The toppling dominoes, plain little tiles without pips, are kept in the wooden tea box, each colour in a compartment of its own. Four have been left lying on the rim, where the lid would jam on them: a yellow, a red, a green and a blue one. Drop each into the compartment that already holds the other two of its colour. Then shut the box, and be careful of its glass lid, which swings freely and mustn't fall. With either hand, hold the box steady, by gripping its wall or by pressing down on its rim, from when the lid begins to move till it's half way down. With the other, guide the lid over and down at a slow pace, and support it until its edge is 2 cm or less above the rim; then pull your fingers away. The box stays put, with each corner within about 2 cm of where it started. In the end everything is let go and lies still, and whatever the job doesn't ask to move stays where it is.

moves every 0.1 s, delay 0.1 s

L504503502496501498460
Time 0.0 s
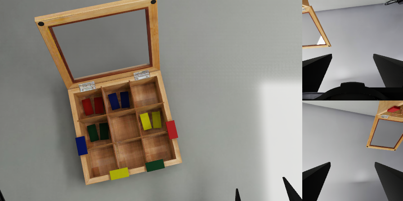C580 R559662239472506596405511471088 L425662236491499600401490491088

L509506504492503497460
L518511508483505493465
L524514511477506491484
L529516513473507491495
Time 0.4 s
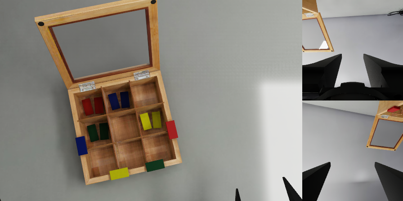C580 R559662239472506596405511471088 L429665238495514599400497495043

L530517514471506491500
L531518514470505492500
L531518515469504493500
L532518515469502494500
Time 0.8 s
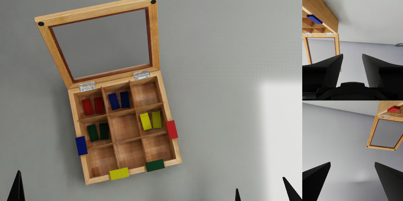C580 R559662239472506596405511471088 L439673243506550586401511500041

L532517515469501495500
L533517515469500497500
L532517516468498499500
L534517517469497501500
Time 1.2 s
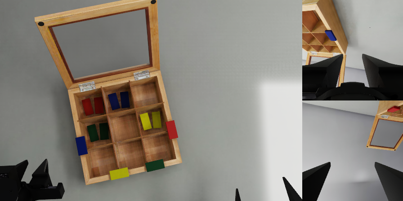C580 R559662239472506596405511471088 L451680249511581558402518493041

L534517517469497502500
L533517517470496504500
L532517517472495506500
L526518514479497506500
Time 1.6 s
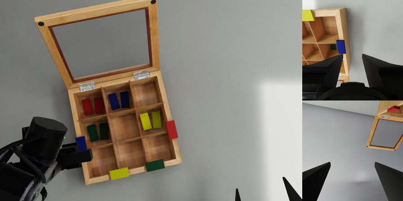C580 R559662239472506596405511471088 L462688254506598521402510480041

L520520511485498504500
L511521506492499502500
L506520503
L503516500
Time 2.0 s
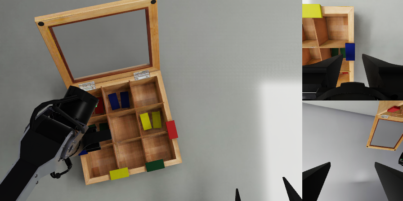C580 R559662239472506596405511471088 L467696258500600503403501477041

L502512498
L501507498
L501505498
L501503498
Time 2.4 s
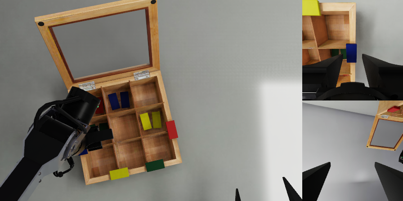C580 R559662239472506596405511471088 L468698259501600504403502477041

L501502498
L501502498
L501502499
L501502499
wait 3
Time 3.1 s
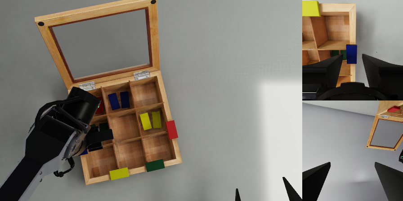C580 R559662239472506596405511471088 L468699258501600503403502477041

hold
L501500500500500500473
L502501499500500500473
L502501499500500500484
L501500500500500500494
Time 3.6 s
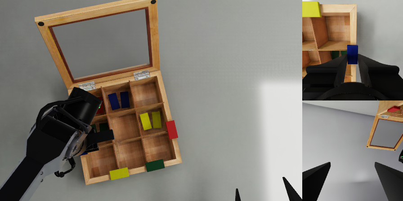C580 R559662239472506596405511471088 L468699258501600503403502477020

L500496500500500500494
L500491500500499500494
L503484504500499500504
L507479509502500500500
L518482523505500500500
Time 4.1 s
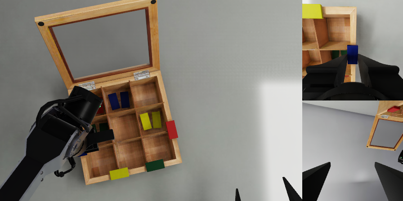C580 R559662239472506596405511471088 L469696258500600502403501476020

L526489533506500501500
L533497543507501501500
L536501547508501501500
L534503546508500501500
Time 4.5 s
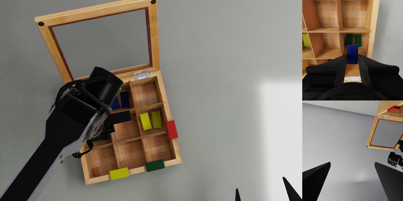C580 R559662239472506596405511471088 L478693271500600509403502477020

L532504542507500501500
L522510531506500501500
L514515521504500500500
L505519510
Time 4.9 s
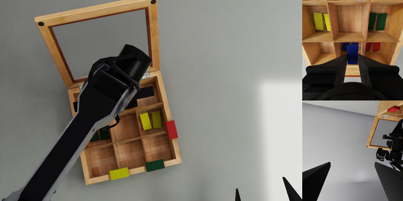C580 R559662239472506596405511471088 L488696284498599516403502477020

L501520507
L498516503
L497513501
L497507501
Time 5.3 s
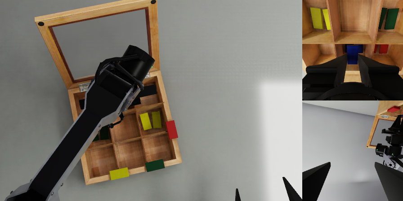C580 R559662239472506596405511471088 L490703286499598517403503477020

L498503501
hold
hold
L498499501
L498499501
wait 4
L500500500501500501514
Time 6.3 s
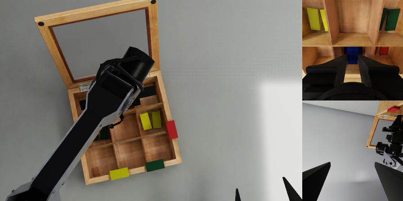C580 R559662239472506596405511471088 L490704286498599517403502477021

L500500500500500500514
L500500500500500500509
hold
hold
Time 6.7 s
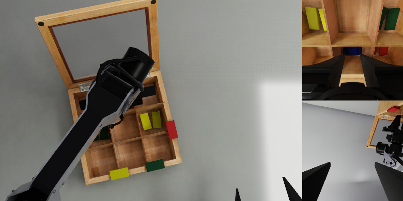C580 R559662239472506596405511471088 L489705287497598518403501477033

hold
L500495499
L501489499
L503479496
L506470495
L519471488504500500500
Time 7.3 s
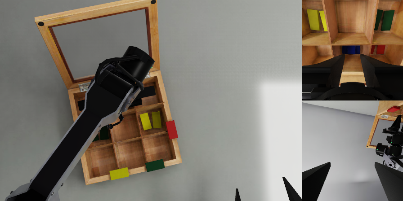C580 R559662239472506596405511471088 L489701285497599516403500477033

L531476482507501500500
L544487473508502501500
L550493470508502502500
L551498470508502502500
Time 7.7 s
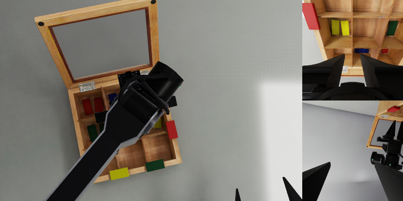C580 R559662239472506596405511471088 L502692279496597525403502476033

L549500471508502502500
L537505480506501501500
L527509488505501501500
L512515499
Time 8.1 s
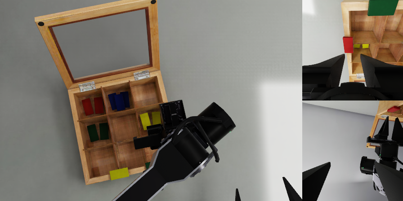C580 R559662239472506596405511471088 L519693269494594534402502479033

L503518506
L499514506
L497512505
L498507503
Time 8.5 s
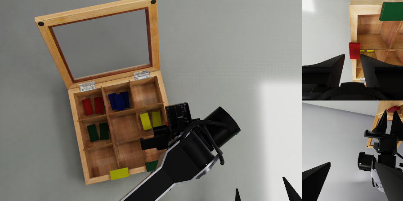C580 R559662239472506596405511471088 L522697270495593536402502479033

L499504502
L499502501
L499501501
L499501501
L499501501
L499501501
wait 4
L499501501500500500481
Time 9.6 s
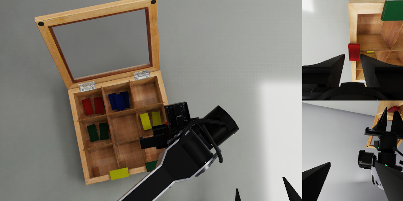C580 R559662239472506596405511471088 L521699270494593536402502478033

L498501502500500500481
L498501502500500500488
L498501501500500500494
L498496500499500500494
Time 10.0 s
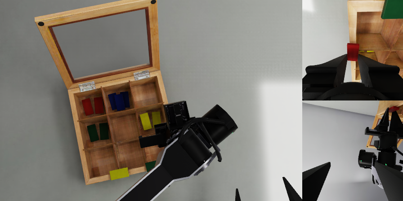C580 R559662239472506596405511471088 L521699271494593536402502479021

L498491500499500500494
L487486504499500500504
L479481509
L459485515
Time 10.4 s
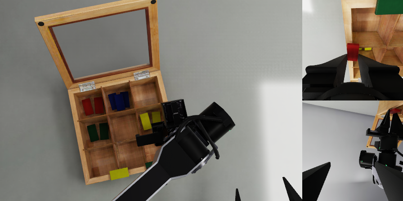C580 R559662239472506596405511471088 L518697272493593535402500479021

L447491519499498498500
L437498519498498499500
L435501519498498500500
L437502518497498500500
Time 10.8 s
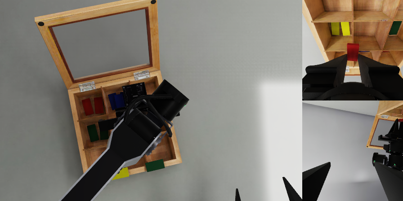C580 R559662239472506596405511471088 L497694279494593535402502479021

L439501518
L452505514
L464510509
L483519501
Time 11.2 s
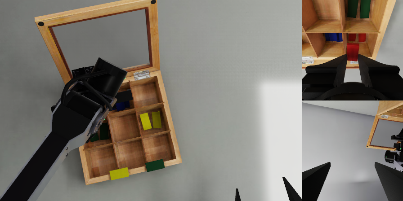C580 R559662239472506596405511471088 L474695286493594533403501476021

L495524496
L501520494
L502514496
L503507497
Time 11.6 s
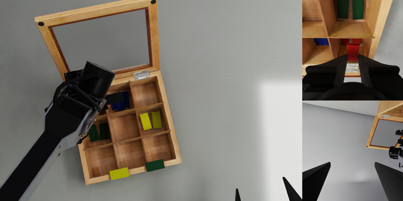C580 R559662239472506596405511471088 L471702286493594534403501476021

L503503498
L503500499
L504499499
L504499499
L504500499
L503500499
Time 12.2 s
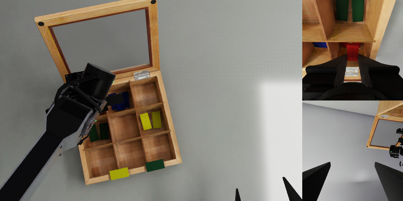C580 R559662239472506596405511471088 L471704286493594533403501476021

hold
hold
hold
hold
L500500500499500499514
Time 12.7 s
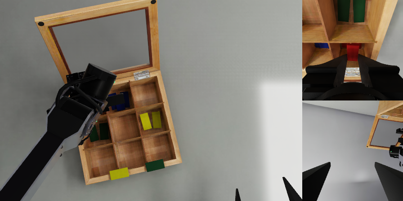C580 R559662239472506596405511471088 L471704285493594533403501476021

L500500500499500500513
L499499501500500500509
hold
hold
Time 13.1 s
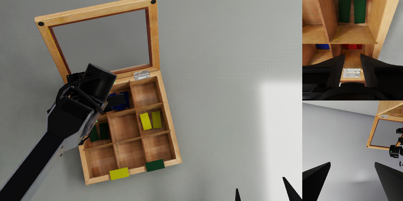C580 R559662239472506596405511471088 L472704285494594533403502477033

hold
L500495498
L500489497
L501481492499502501500
L504472489500503501500
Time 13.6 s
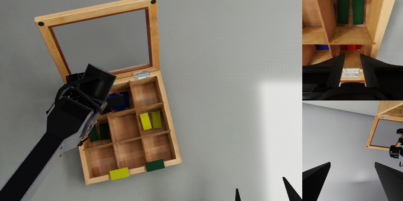C580 R559662239472506596405511471088 L471703284494595531403501477033

L509474484498512502500
L512480480497519503500
L513490476495524504500
L515495472493528504500
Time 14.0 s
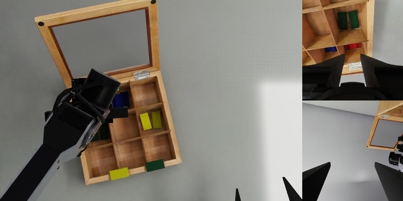C580 R559662239472506596405511471088 L475694278496596529400497496033

L514498469492530505500
L513499469493529505500
L514498469493529504500
L514498469493530504500
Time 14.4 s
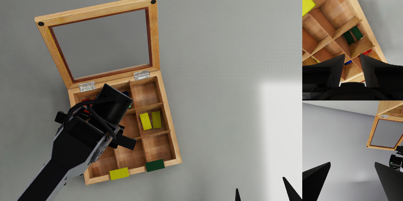C580 R559662239472506596405511471088 L481693267500598521408492538033

L514498470493529503500
L514498469493529503500
L513498469493530503500
L514498469493530502500
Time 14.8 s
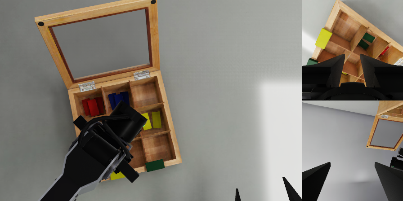C580 R559662239472506596405511471088 L486692257502599513429493570033

L513499471494529502500
L513500471494528501500
L510505476495521501500
L507510482496515501500
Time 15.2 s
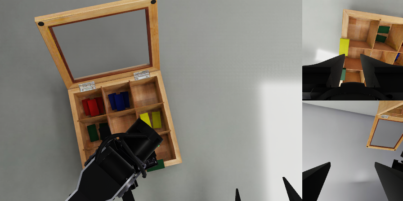C580 R559662239472506596405511471088 L492692244503600502467499594033

L503516490497508501500
L501520495499503500500
L500518498
L499514497
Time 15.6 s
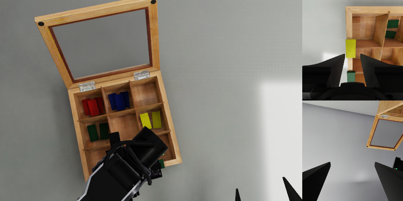C580 R559662239472506596405511471088 L494697241503600500477500597033

L500507498
L500504499
L500502499
hold
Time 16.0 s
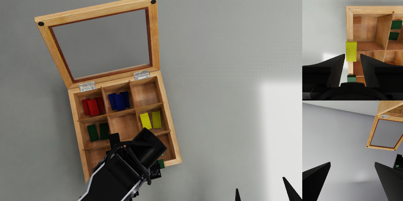C580 R559662239472506596405511471088 L493699241502600500477501597033

hold
L500501499499500500481
L500501499499500500481
L500500500500500500489
L500500500500500500494
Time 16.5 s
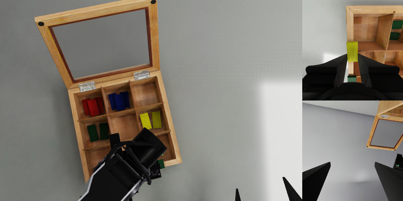C580 R559662239472506596405511471088 L494699241503600500477501597021

L500500500500500500494
L500500500500500500494
L500500500500500500504
hold
L501495500
L501490501
L507483510501500497500
L515477521502500494500
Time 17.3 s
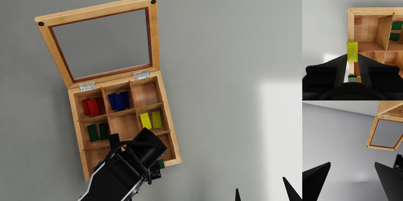C580 R559662239472506596405511471088 L494698241502600499477502597021

L526480538503499489500
L532486550503498486500
L535497557504498485500
L536503557504499485500
